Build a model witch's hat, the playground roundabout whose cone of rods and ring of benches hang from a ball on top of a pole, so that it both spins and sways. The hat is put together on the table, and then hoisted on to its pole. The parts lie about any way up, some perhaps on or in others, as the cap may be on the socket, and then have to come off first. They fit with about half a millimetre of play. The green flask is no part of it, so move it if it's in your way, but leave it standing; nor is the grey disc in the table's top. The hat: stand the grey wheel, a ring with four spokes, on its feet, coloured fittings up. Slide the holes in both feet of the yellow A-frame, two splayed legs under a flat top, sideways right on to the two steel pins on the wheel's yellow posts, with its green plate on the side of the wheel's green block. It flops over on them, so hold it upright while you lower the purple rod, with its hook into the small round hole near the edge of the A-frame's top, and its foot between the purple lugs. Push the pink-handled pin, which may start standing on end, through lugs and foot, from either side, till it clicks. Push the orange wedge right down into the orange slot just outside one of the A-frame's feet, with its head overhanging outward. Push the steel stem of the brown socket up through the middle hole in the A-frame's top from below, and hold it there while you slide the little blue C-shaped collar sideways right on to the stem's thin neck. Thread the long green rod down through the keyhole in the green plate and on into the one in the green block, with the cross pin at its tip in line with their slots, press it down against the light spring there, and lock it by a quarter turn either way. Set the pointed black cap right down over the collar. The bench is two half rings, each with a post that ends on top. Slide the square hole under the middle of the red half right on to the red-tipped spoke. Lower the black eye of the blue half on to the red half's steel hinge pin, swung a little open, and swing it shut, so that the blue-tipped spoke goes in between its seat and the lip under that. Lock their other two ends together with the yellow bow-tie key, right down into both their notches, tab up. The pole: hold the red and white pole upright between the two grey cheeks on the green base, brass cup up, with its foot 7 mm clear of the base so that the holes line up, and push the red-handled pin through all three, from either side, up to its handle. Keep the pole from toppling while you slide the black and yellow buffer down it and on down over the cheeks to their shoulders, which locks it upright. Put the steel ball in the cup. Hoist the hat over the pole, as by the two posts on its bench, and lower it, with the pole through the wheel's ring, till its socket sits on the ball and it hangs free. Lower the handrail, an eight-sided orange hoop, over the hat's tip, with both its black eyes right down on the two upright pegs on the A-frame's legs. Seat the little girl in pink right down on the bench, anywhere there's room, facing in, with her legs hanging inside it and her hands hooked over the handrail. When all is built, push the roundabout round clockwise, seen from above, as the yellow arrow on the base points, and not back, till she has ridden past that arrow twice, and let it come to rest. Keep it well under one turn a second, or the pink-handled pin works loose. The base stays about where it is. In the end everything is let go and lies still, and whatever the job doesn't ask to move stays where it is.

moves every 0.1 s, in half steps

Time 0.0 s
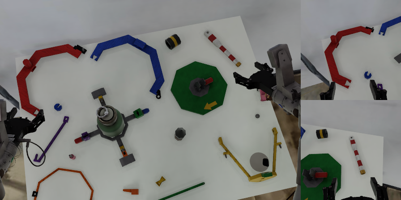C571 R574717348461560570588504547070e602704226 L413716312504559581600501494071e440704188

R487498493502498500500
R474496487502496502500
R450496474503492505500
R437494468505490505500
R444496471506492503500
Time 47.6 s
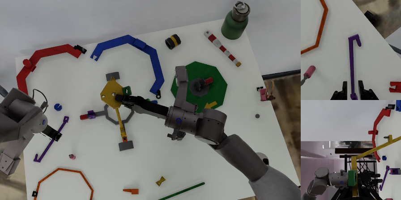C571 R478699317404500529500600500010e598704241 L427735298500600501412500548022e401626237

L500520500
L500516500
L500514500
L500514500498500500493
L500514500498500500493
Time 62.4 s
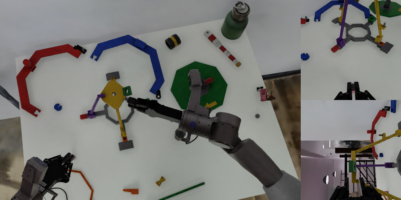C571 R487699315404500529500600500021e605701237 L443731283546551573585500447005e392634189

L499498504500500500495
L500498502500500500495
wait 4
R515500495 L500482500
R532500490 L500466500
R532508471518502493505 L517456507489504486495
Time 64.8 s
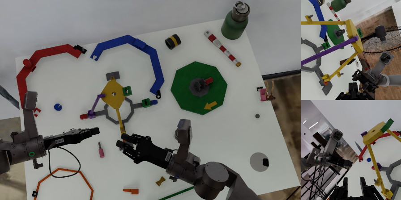C571 R481709291408500539530564571026e610699223 L467707297592522532532410469000e401674196

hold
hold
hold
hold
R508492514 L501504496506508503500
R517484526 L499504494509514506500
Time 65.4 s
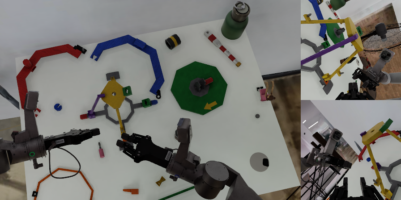C571 R482708292408501539530564571026e611699224 L468708296593523530532412466000e401673198

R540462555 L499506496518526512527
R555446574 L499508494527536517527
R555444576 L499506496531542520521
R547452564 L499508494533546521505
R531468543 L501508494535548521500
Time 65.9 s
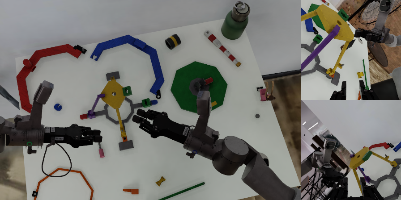C571 R492699306408501539530564570026e616696230 L467711293594533506529427438026e400672209

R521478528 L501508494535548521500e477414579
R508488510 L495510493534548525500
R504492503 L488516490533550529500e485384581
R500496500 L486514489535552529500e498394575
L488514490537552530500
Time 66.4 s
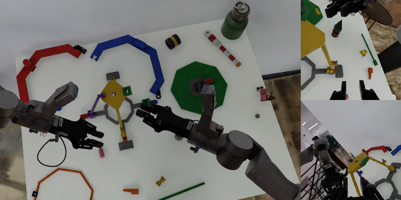C571 R494697309408500539530564571026e617695231 L468714290581554478504457410026e397649229

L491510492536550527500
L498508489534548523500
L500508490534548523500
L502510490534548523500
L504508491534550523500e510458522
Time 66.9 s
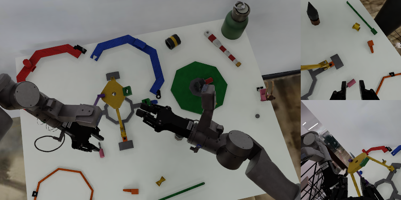C571 R494696309408500539530564571026e617695231 L466718287554578470470484406027e399639236

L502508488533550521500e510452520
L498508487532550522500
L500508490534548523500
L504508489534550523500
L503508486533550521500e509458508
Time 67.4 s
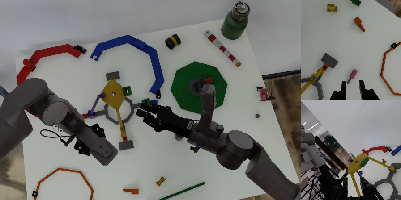C571 R494696309408500539530563571026e617695231 L465721286524595479433501426027e401631238

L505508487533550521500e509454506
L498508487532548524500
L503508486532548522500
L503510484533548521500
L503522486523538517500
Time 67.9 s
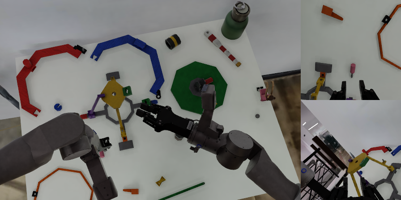C571 R494696309408500539530563571026e617695231 L465724284500600504408502461027e402624239

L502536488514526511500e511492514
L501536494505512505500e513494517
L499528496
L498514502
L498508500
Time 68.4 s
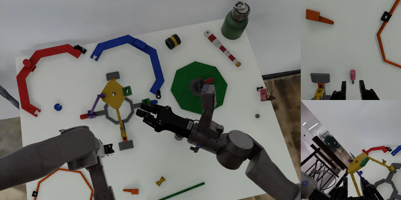C571 R494696309408500539530563571026e617695231 L465730283497600508405500469027e404624242

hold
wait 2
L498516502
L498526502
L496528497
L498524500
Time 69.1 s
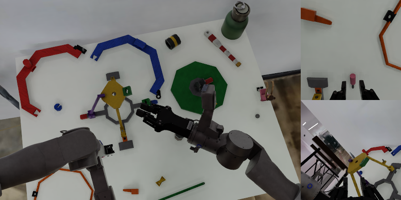C571 R494696309408500539530563571026e617695231 L465734283497600508405500469027e404626243

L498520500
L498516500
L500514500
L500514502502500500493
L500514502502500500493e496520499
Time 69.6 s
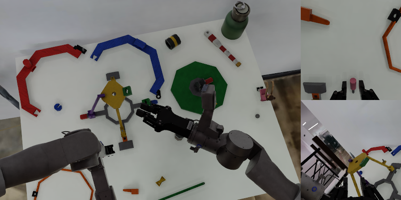C571 R494696309408500539530563571026e617695231 L465738284497600509405500469023e405628244

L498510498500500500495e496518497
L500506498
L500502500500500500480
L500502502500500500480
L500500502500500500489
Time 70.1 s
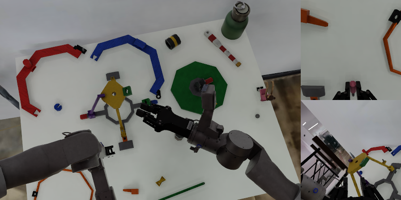C571 R494696309408500539530563571026e618695232 L464739284497600509405500469012e404630244

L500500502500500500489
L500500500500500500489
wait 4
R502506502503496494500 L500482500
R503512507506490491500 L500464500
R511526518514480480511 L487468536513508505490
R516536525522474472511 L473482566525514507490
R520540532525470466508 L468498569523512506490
